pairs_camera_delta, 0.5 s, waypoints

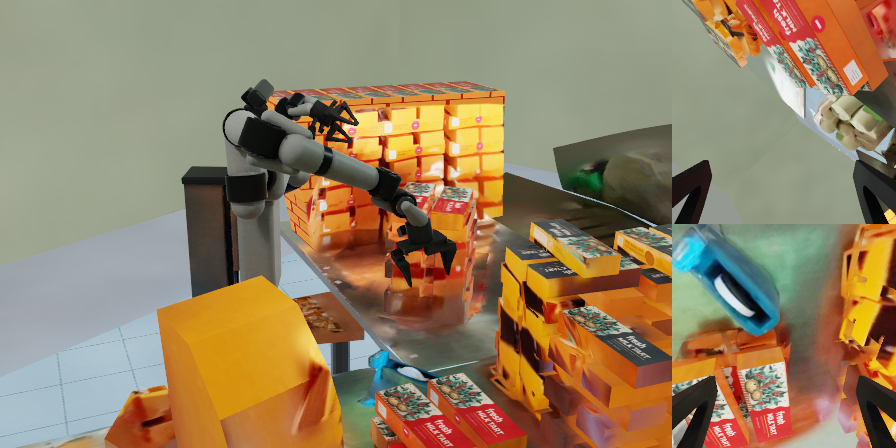R 210 119 1667, 22 92 32, 94 -29 19, 90. L 46 -275 2176, 84 53 -8, -19 45 87, 89. Base. Camera 1009, 0 -94 -34

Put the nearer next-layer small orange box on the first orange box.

R: position x=-27 y=+130 z=-143 rotation rx=-6.9 ry=-3.8 rz=-3.7 grip=+1 | L: position x=+0 y=+0 z=+0 rotation rx=+0.1 ry=+0.0 rz=+0.0 grip=-1 | base forward=+0 left=+0 turn_left=+0.0
